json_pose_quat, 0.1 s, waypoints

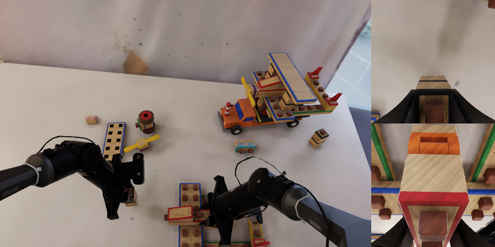R 208 -61 73, -7 51 -86, -99 -14 0, 31. L 234 152 88, 6 -25 -97, -97 -23 0, 31. Camera 2 -36 733, 60 8 -79, 13 -99 0
{"right": {"position": [0.208, -0.061, 0.073], "rotation": [0.174, -0.726, 0.634, 0.203], "gripper": 0.031}, "left": {"position": [0.234, 0.152, 0.088], "rotation": [0.078, 0.777, -0.616, 0.101], "gripper": 0.031}}

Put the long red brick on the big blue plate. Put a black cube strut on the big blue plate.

{"right": {"position": [0.208, -0.059, 0.072], "rotation": [0.176, -0.724, 0.635, 0.205], "gripper": 0.000}, "left": {"position": [0.234, 0.151, 0.088], "rotation": [0.080, 0.778, -0.615, 0.098], "gripper": 0.000}}
